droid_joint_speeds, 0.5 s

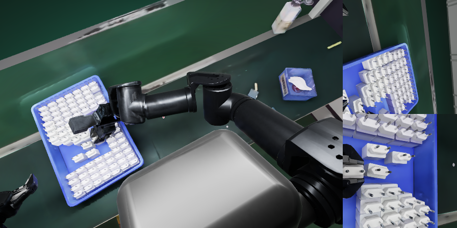R joints -53 -1 79 -73 -25 40 34, 397 212 84, -5 64 -77, 100 7 0, 21. L joints 28 25 43 -139 13 64 -49, 345 433 220, 76 -23 -61, -28 -96 1, 107. Camera 129 8 841, 28 -14 -95, -46 -89 0

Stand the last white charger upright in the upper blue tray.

[-0.11, -0.15, -0.12, -0.42, -0.12, 0.35, -0.01, 0.81, 0.00, 0.00, 0.00, 0.00, 0.00, 0.00, 0.00, 0.00]
